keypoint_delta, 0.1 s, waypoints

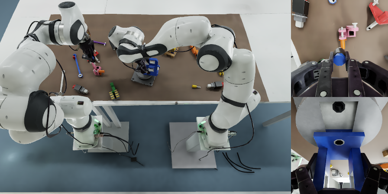R 12 894 622, 56 83 -8, 15 -1 99, 75. L -333 801 629, 1 100 -2, 14 2 99, 24. Camera 982, -2 91 42, 100 2 0

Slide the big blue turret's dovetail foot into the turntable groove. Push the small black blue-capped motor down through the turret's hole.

R491500503506499537495501458 L500500500496500478503501526
